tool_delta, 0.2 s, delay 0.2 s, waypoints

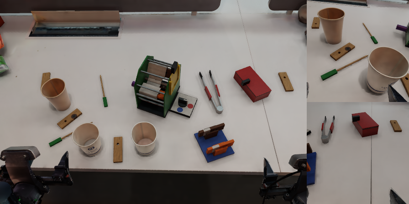R 296 616 239, -7 34 94, 100 2 6, 83. L -281 596 257, 9 34 94, 99 -8 -6, 84. Camera 711, -3 82 57, 100 4 0

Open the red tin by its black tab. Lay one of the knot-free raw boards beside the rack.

R539503549495498480484 L550479544504486499490
